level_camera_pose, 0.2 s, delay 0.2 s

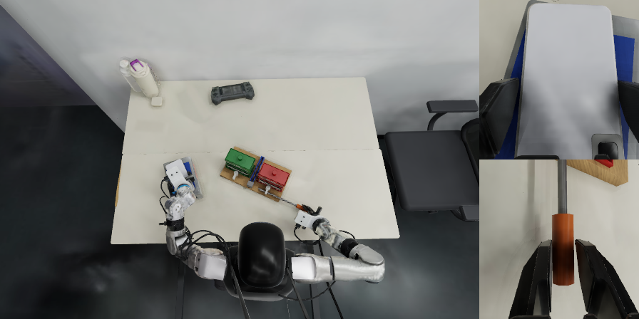R 256 1065 173, -30 69 66, 35 -56 75, 16. L -250 1009 293, -34 72 61, 88 0 48, 72. Camera 1104, 0 94 34, 100 1 0
R564766293470569566535444575016 L437752323466572561588500548072

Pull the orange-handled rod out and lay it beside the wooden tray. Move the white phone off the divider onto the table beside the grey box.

R573765288469568566536444575000 L437752323466572561588500548031
